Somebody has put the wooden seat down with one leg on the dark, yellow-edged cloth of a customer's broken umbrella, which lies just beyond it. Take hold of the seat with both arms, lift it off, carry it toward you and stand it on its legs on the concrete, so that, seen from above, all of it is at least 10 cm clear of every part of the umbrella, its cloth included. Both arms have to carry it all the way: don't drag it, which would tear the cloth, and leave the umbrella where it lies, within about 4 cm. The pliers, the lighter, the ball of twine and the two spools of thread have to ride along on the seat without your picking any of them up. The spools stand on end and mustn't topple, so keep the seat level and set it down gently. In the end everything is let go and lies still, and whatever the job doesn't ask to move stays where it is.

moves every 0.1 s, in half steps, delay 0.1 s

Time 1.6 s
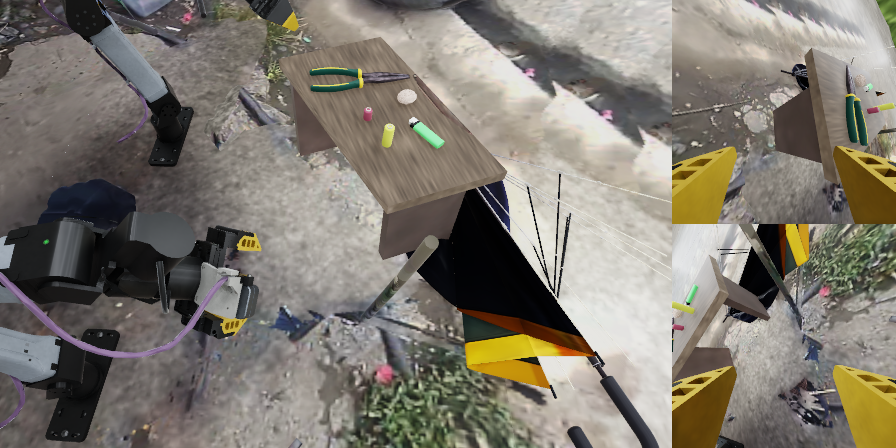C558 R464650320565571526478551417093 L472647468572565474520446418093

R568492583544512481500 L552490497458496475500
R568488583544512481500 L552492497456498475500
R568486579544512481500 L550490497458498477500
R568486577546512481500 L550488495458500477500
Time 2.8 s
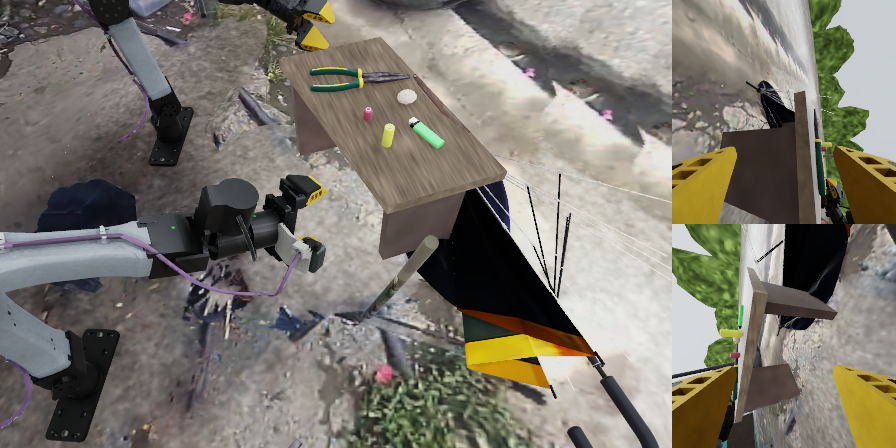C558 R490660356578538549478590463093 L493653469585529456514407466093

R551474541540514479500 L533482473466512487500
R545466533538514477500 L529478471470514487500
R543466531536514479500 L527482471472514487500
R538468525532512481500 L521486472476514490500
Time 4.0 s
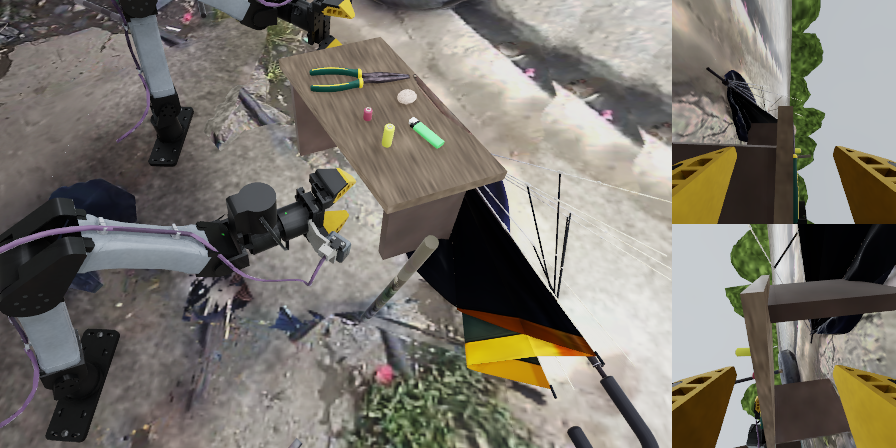C558 R501663366586513550486599497093 L503652465584509447507400495093

R516450506512504484500 L498496482498510496500
R514450506510504486500 L498498484498510496500
R514454506510504486500 L498498484500510496500
R514458504508504488500 L496500484500510496500
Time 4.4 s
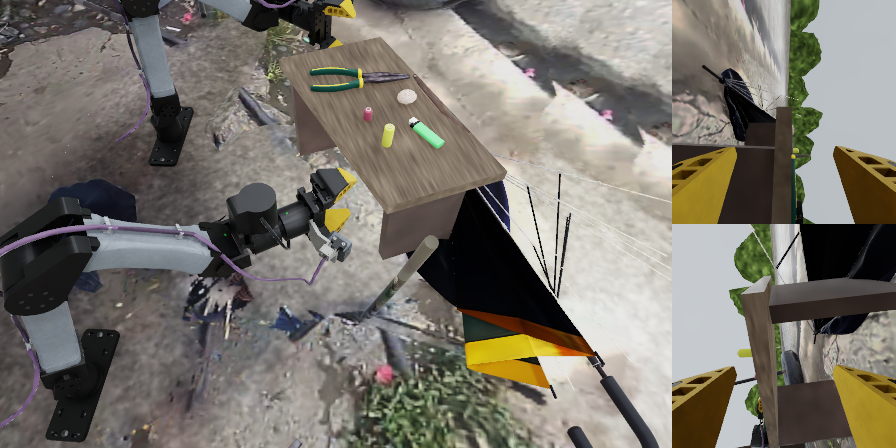C558 R501662366586511549488599500093 L503652465584507446507400497093

R512466504508504490500 L498500486500508498500
R506482502504502494500 L498500490
R502496502 L498502494
L500502498
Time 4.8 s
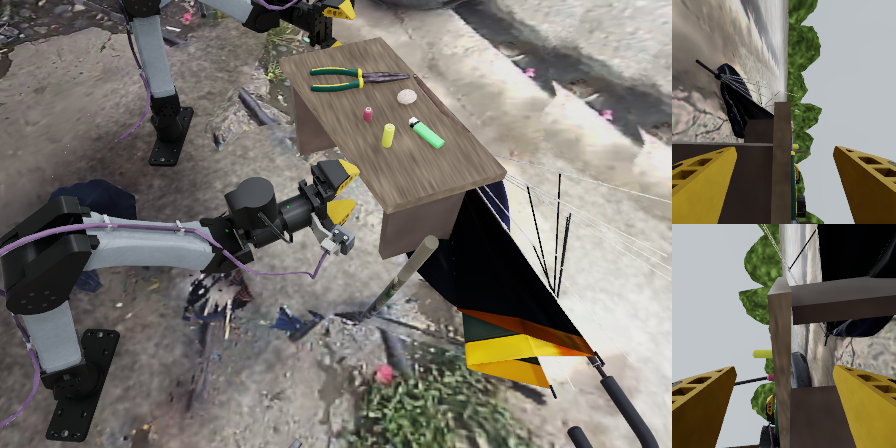C558 R503657367588504548493600504093 L503652463582506443505400497093

hold
hold
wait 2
R522500508 L520504486
R538500517 L537508475
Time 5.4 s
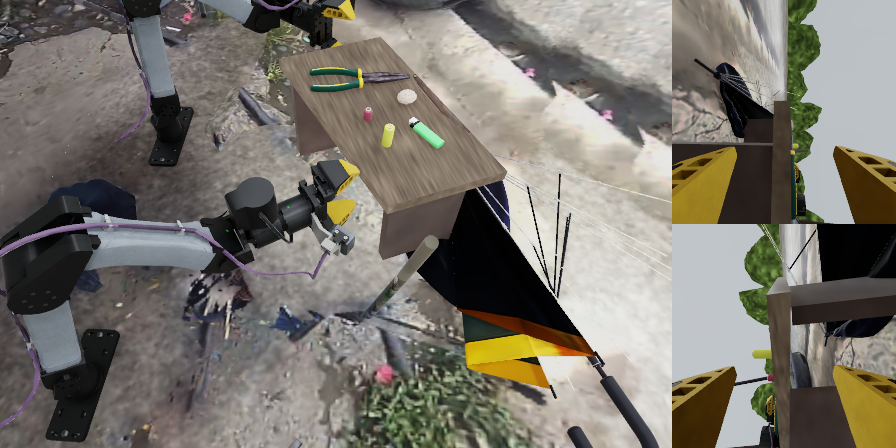C558 R504657367588504548494600504093 L503652462581506442505400497093

R542500519 L543506473
R536510515 L546492485502494496500
R530516511496500506500 L546474499504490490500
R528518509496500508500 L546466503504488488500
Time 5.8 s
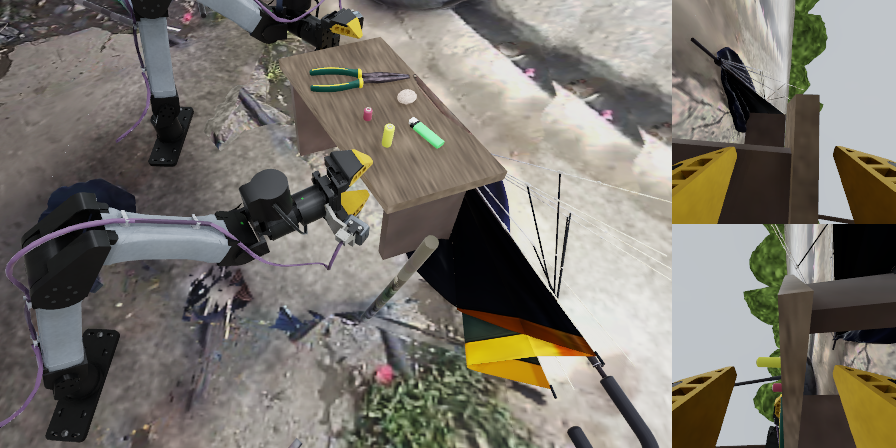C558 R510654370588500548497600506093 L507657455578508438509400498093

R524520506496500508500 L542468503504488490500
R516520502496500508500 L534472507504490490500
R514520502496500508473 L532472511504490490473
R516522502494500508473 L532472511504490492473
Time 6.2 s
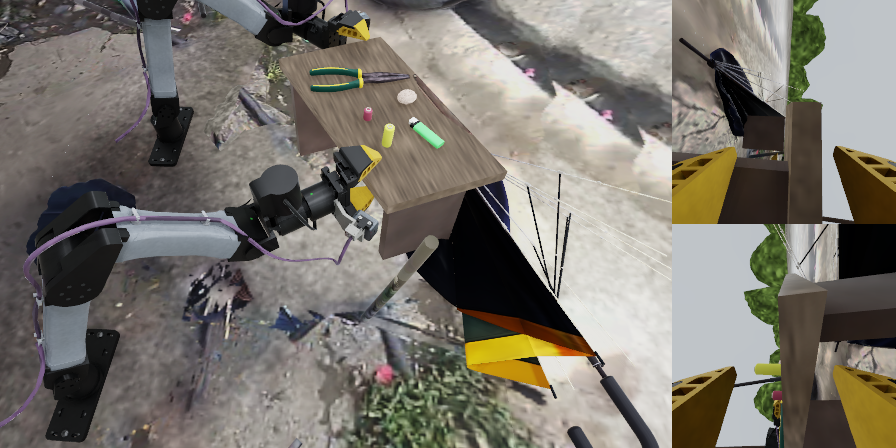C558 R513654372588500548497600506087 L510657453578508438508400498087

R518520502496500508486 L534472507504490492486
R518522502496500508500 L534472505504490492500
R514522500494500508500 L530474507502490492500
R510522498494500508500 L524476508502492494500
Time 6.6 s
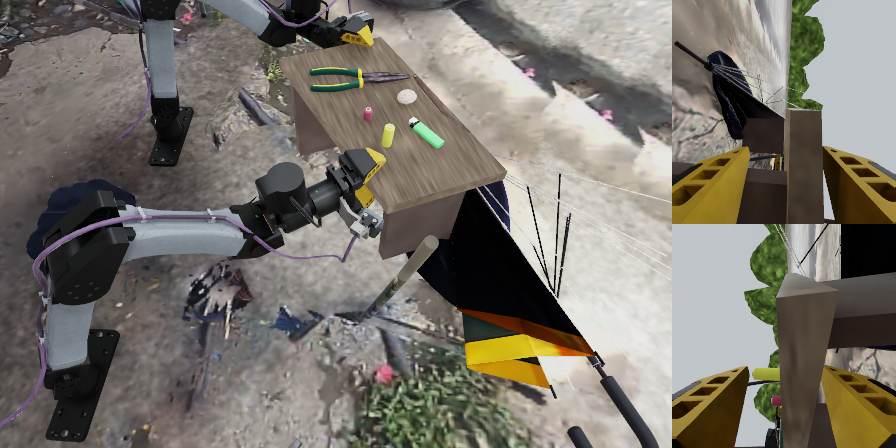C558 R515654373588500548497600506067 L513657452579507439508400498067

R506520496496500508500 L520474510502492492500
R504520496496500508500 L520472510504492492500
R504520496496500508500 L518472510504492492500
R504518498496500506500 L518472510504494492500
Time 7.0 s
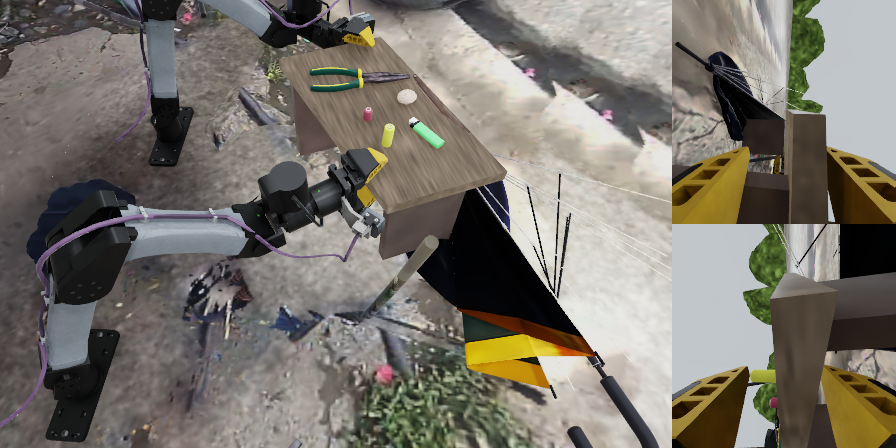C558 R516655373588502548495600505067 L514657452580507440507400498067

R502512500 L514476510502494494500
R500506500 L510488510502494496500
L504498506
L502500504
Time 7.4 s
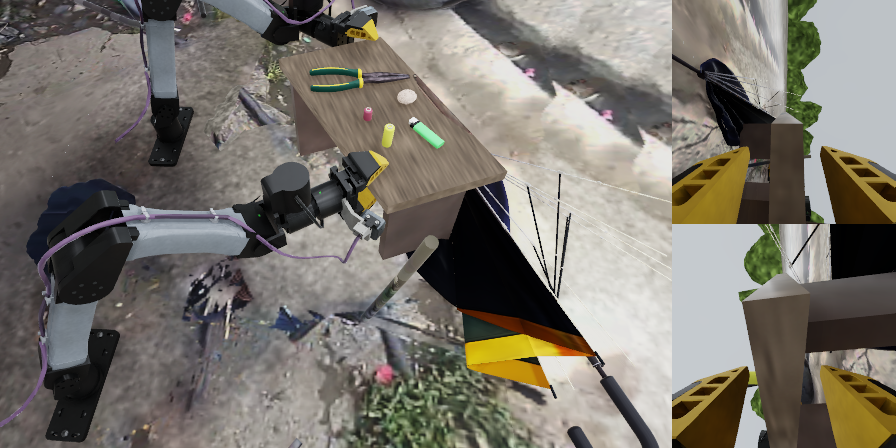C558 R516657373588504548493600504067 L515654453581506442505400497067

R500496502
R498496502
hold
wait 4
R500498500500500500460 L500500500500502500460
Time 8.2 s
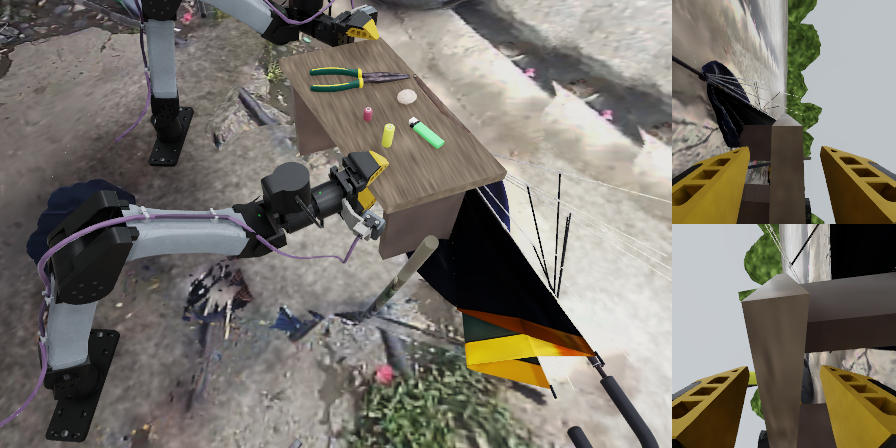C558 R516657373588504548493600504067 L516654453582506443505400497067

R500496500500500500460 L500500500500502500460
R500498500500500500460 L500500500500502500460
R500498500500500500472 L500500500500500500472
R500500500500500500479 L500502500500500500479
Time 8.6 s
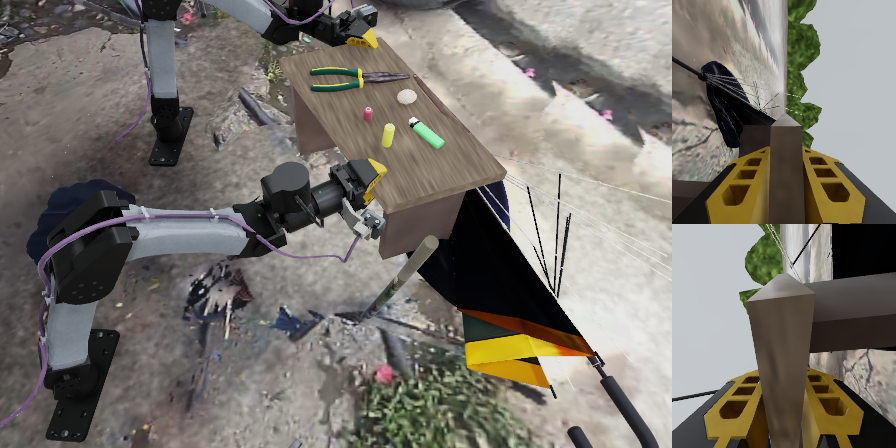C558 R516657374588504548494600504022 L516654453582505443504400497022

R500502500500500500479 L500502502500500500479
R500502500500500500479 L500502502500500500479
R500494498 L500494502
R500486500 L500488502
R500470500 L500470502
R500452500 L500452502
R498434500 L500434500
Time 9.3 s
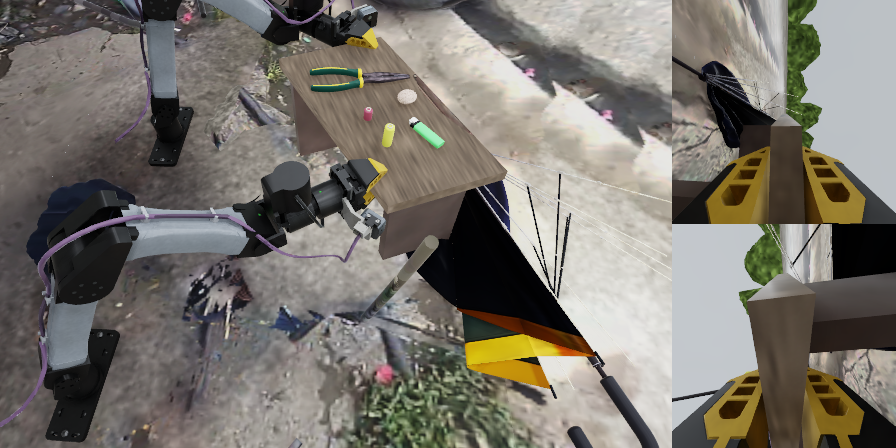C558 R516657374588504548493600503022 L516654454582506443505400497022

R496418498 L498414500
R494408498 L494404498
R490400494502500494490 L492392498500500492490
R488404494502500490490 L488396496500500490490
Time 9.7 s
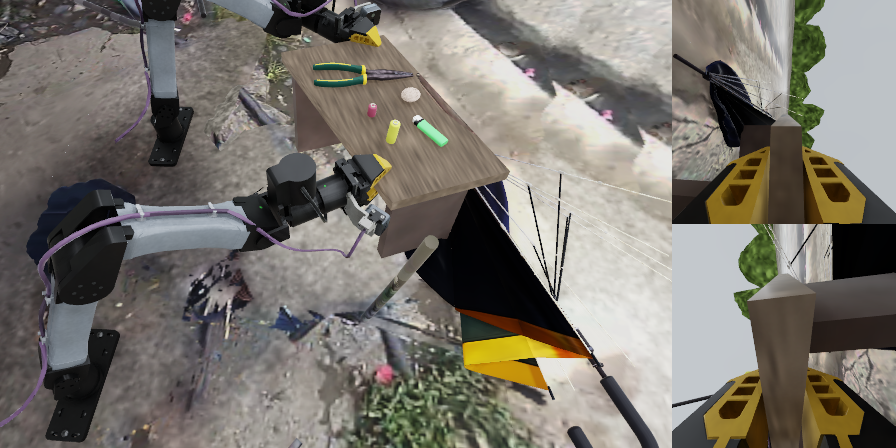C558 R518655374587510548488599502022 L517653454581511443511401497022

R486408492502500488490 L486398496502500486490
R484410492502500486490 L484400496502500484490
R484410490502500486490 L484400494502500482490
R482410492502500484490 L484400494502500482490
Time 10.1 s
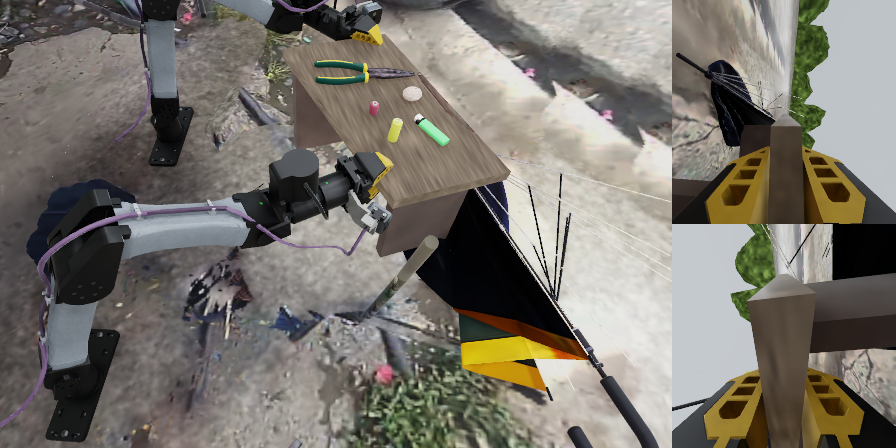C558 R518654374587511548486599502022 L518652454581512443513401498022

R482410490502500484490 L482400494502500482490
R484412492502500484490 L482402496502500482490
R486414492502500484490 L484406496502500480490
R486416494502500482490 L486408496502500478490
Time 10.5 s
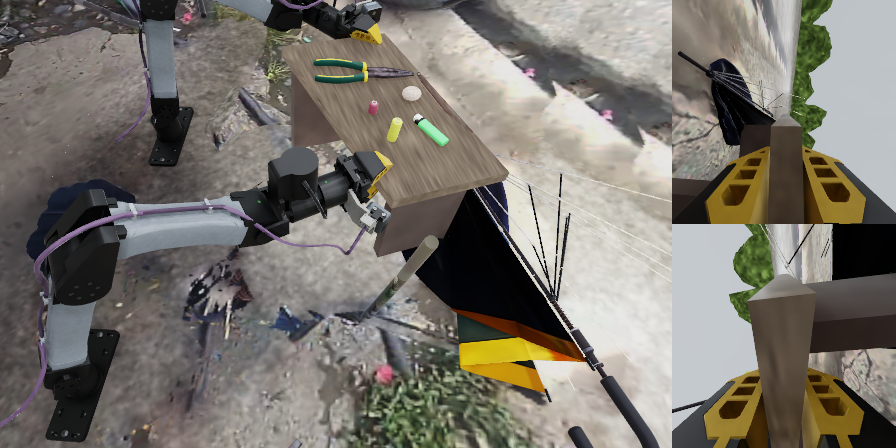C558 R518653374587513548485599502022 L517651454581514443515401498022

R490420492502500480490 L490412498502500476490
R494422494502500478490 L494416498503500474490
R496426496502500476490 L498418500503502472490
R498432498502500476490 L502424500505502472490
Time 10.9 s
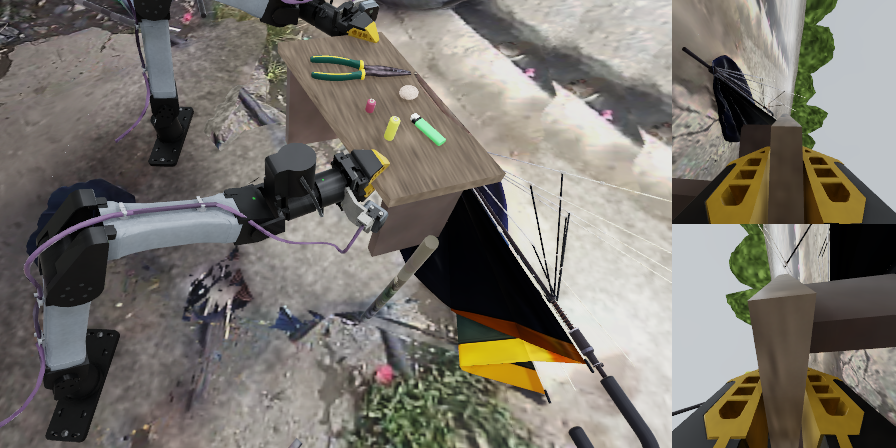C558 R516651374586514548483598502022 L515649453581515443517402498022

R500440498502500478490 L504432500505502474490
R502450500502500480490 L504444498502502476490
R502462502502500484490 L504458500502502480490
R502474502502500488490 L504470500502502482490
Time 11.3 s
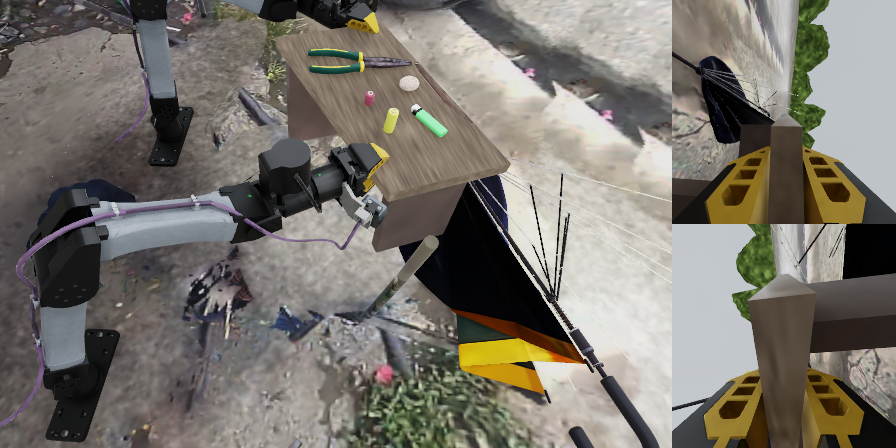C558 R516646373587509548488599503022 L516643453581511442512401497022

R502482502502500492490 L504478500502500486490
R502488502500500494490 L502484502502500490490
R502492502 L502490502502500492490
L502494500502500494490
